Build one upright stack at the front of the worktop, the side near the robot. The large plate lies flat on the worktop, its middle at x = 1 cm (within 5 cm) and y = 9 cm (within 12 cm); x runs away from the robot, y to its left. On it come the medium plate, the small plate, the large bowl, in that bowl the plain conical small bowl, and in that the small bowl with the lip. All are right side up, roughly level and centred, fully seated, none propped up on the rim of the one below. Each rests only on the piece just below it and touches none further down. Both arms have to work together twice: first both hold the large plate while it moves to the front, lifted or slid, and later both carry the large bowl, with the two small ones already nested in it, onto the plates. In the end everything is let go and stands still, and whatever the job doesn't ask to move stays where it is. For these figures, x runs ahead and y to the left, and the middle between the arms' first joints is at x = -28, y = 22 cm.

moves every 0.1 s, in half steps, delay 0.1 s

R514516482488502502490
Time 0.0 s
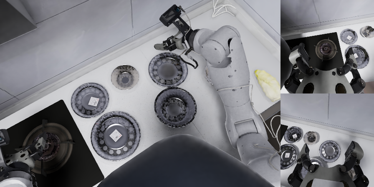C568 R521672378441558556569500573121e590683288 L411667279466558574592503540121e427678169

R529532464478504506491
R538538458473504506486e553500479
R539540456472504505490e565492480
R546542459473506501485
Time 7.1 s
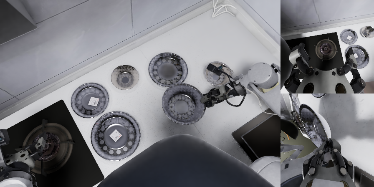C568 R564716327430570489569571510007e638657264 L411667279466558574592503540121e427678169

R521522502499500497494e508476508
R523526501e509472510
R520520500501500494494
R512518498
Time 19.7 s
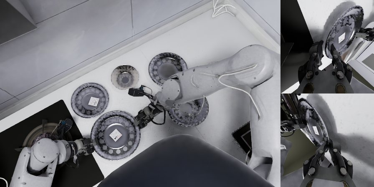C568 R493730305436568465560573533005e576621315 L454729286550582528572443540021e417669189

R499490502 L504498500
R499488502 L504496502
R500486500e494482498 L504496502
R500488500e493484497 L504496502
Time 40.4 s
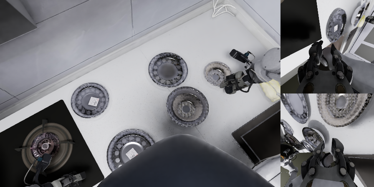C568 R589712345454589509588546487023e626599285 L450707254561571536561430537023e411649152

R553506545500514504500
R532506527498508504500
R526506525498508504500e513528499
R529506528500510504500
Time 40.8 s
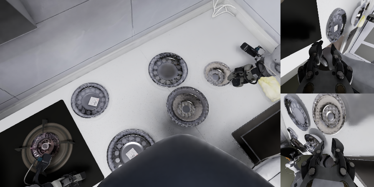C568 R596712352453588511585548481023e628603286 L450707254561571536561430537023e411649152

R530506531501510503500
R517504516
R512508512499504502500
R515510511
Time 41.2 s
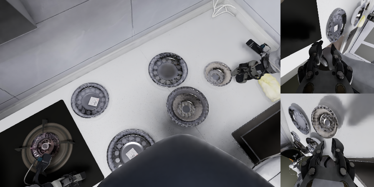C568 R601712357452587514584550477023e630608286 L450707254561571536561430537023e411649152

R515512511499504502500
R514512508
R510510507499504502500
R510508507
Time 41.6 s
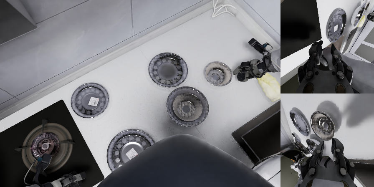C568 R603714359452586516582551475023e630611287 L450707254561571536561430537023e411649152

R510510507
R510510507500504500500
R506508502
R503504499
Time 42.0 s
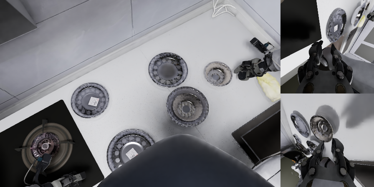C568 R605715361451586517582551474023e631614287 L450707254561571536561430537023e411649152

R501504498
R501504498
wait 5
R500522500
R498540499
R496544498
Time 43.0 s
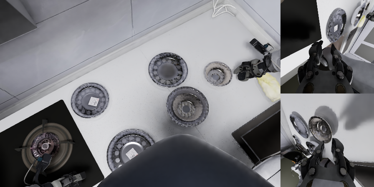C568 R605718361452586517582551473023e631616287 L450707254561571536561430537023e411649152

R498526499
R495518502499500502500
R491518505
R488518503
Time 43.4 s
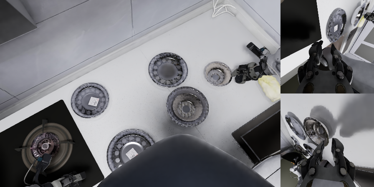C568 R605723361452586517582551473023e633622287 L450707254561571536561430537023e411649152

R490516502
R493512501
R493512501
R493512501
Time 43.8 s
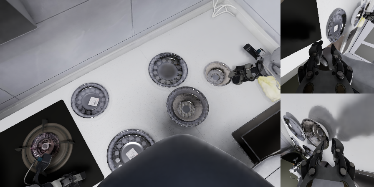C568 R603727362452586517582551473023e634628286 L450707254561571536561430537023e411649152

R493512501
R496506500500498500476
R495500502500500500476
R497496503500500500488
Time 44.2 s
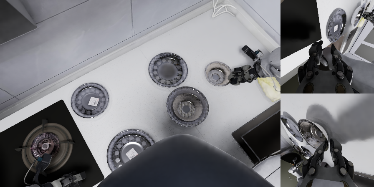C568 R602729361452586516582551473009e634632285 L450707254561571536561430537023e411649152

R497496503502500501494
R499496502501498503494
R500498500500498500494
R498498504
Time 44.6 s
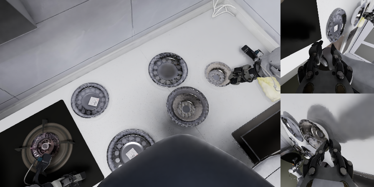C568 R602729361452586516582551473006e634632285 L450707254561571536561430537023e411649152

R497498503
hold
hold
hold
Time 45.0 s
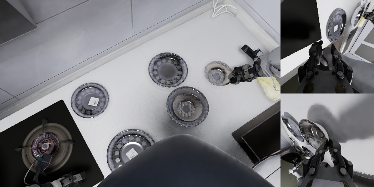C568 R602728362451586516582551473006e634630285 L450707254561571536561430537023e411649152

R491478490500498500494
R481454483500496500494
R477444464499488493494
R461440450498484495494
R454444450499486497494
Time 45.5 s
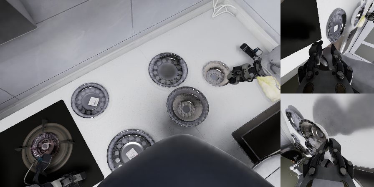C568 R596720357450585514582552476006e631616288 L450707254561571536561430537023e411649152

R456452457501488498494
R454464456501486498494
R452470455500486500494
R449482452500486500494e501474483
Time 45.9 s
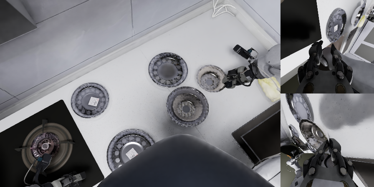C568 R586711347449586509584551484006e627602286 L450707254561571536561430537023e411649152

R449490452500488500494e503482484
R445494452502488501494
R447496451500486500494
R468498469500490500494
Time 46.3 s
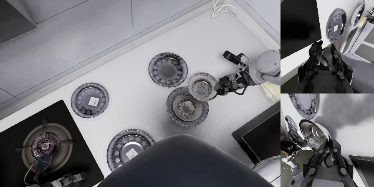C568 R575710336449586504585551493006e627598284 L450707254561571536561430537023e411649152

R474500475500492500494
R471502472500492500494
R466502468500492500494
R482500481
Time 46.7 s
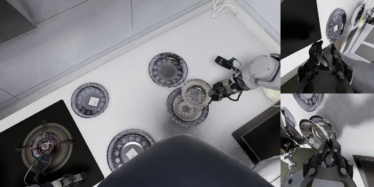C568 R570710332448586501585552497006e627597283 L450707254561571536561430537023e411649152

R485504485500496500494
R486508487501496498494
R483508484
R487506486500496500494e507510499
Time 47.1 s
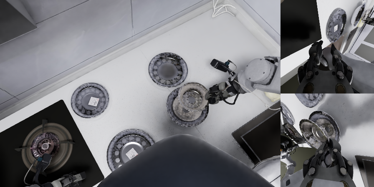C568 R566710329449586500586551500006e627597284 L450707254561571536561430537023e411649152

R489506486e507512499
R488506488499496502494
R488506488
R488506488
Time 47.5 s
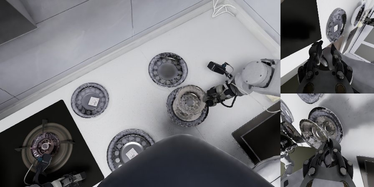C568 R564711327449586499586551502006e627598283 L450707254561571536561430537023e411649152

R493504491
R498502495
hold
hold
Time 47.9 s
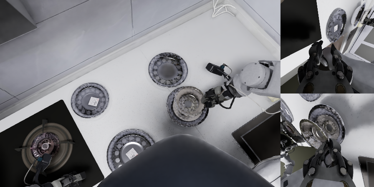C568 R563712326448586499586552502006e627599284 L450707254561571536561430537023e411649152

R501522498500498491494
R501536498500498485494
R496534498500500489494
R496524498501500494494
R499520497
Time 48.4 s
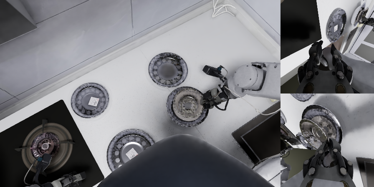C568 R563717326456590499590544503006e627602286 L450707254561571536561430537023e411649152

R499518497
R500518500
R500516500
R500516500
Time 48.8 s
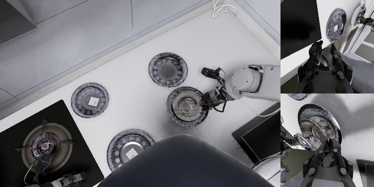C568 R563721325456590499590544503006e628605287 L450707254561571536561430537023e411649152

R500516500499500497494
R500514500
R500506500
hold
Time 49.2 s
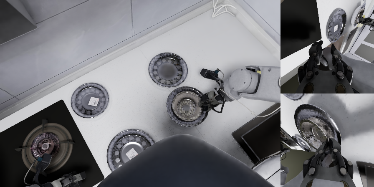C568 R563723325457590499590543503006e628608288 L450707254561571536561430537023e411649152

hold
hold
R500500500500500500514
R500498500500500500510
R500498500500500500507
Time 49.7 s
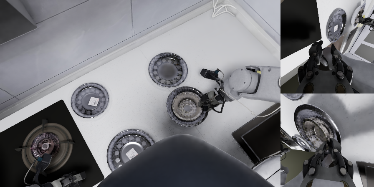C568 R563723325457590499590543503012e628608288 L450707254561571536561430537023e411649152

R500498500
R500498500
hold
R504488500
R509478500
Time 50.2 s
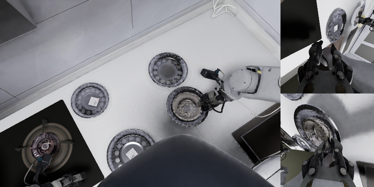C568 R563723325457590499590543503015e628607288 L450707254561571536561430537023e411649152

R515466505
R518458508502502501500
R506456535503508508507
R497458558503514512507
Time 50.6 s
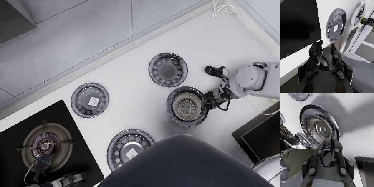C568 R565716326455589499589545501017e627601286 L450707254561571536561430537023e411649152

R491472572504516517506
R484486572503516519500
R485498570503518519500
R486502568503518519500
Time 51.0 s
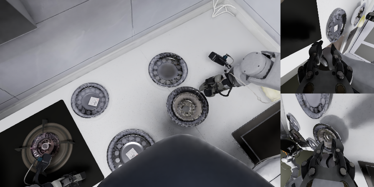C568 R563710340446584507583555493023e629606286 L450707254561571536561430537023e411649152

R486506568501518518500e523578503
R486508568501518518500e522590499
R489506541502512512500
R490514533502510510500
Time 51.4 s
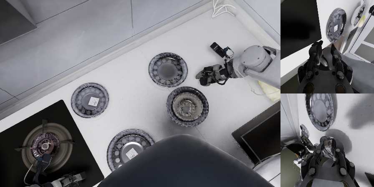C568 R561711353438577514575564485023e633620286 L450707254561571536561430537023e411649152

R491522535502510510500
R492524534500510511500
R494516519499506508500
R493512517501506507500
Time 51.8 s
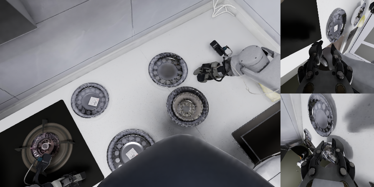C568 R559715359434573519570569481023e634634285 L450707254561571536561430537023e411649152

R495514517502506505500
R496516514500504504500
R497514512
R497512512500504504500
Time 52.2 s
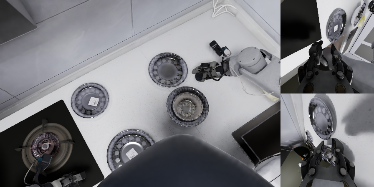C568 R559717362433571521568570480023e634642284 L450707254561571536561430537023e411649152

R495510511500504504500
R498514510
R498512510499504502500
R498506506
